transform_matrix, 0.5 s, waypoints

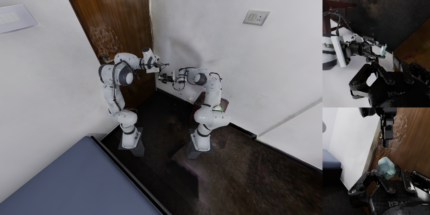R 641 90 234, -10 97 21, 94 2 34, 52. L 616 110 313, 34 -22 -92, 7 98 -21, 52. Camera -458 3 1034, 62 4 -79, 4 -100 -2
right matrix: -0.328 0.939 -0.099 0.641 -0.227 0.024 0.974 0.090 0.917 0.342 0.206 0.234; gripper: 0.052
left matrix: -0.938 0.067 0.340 0.616 -0.009 0.976 -0.216 0.110 -0.346 -0.206 -0.915 0.313; gripper: 0.052

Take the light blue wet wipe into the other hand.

right matrix: -0.330 0.939 -0.091 0.644 -0.235 0.012 0.972 0.091 0.914 0.342 0.217 0.237; gripper: 0.012
left matrix: -0.939 0.069 0.337 0.617 -0.006 0.976 -0.219 0.107 -0.344 -0.208 -0.916 0.313; gripper: 0.053
